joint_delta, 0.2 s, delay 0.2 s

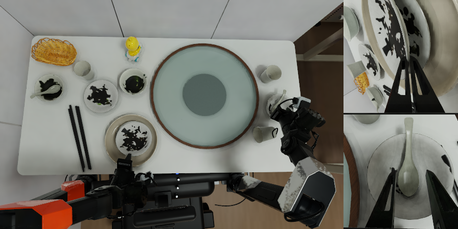R joints -27 92 -36 -14 5 -6, 311 -486 68, 69 -27 -67, -36 -93 0, 32. L joints -87 88 -37 22 44 21, 129 131 63, 72 -13 -68, -67 10 -74, 4. Camera 150 7 853, 17 -5 -98, -1 -100 5

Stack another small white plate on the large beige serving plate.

R500500500500500500499 L500520534458500504496
